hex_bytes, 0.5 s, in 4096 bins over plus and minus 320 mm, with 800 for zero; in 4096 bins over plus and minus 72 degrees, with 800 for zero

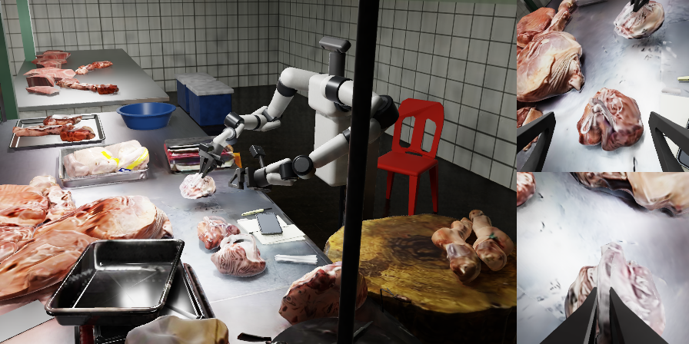R -219 688 1851, -44 76 -47, -87 -25 42, 10. L -57 616 1565, -70 46 55, 71 34 62, 89. Camera 831, 0 34 94, 100 0 0

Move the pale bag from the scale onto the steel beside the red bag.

8E36A19C489E847748FFF800800800800800800000
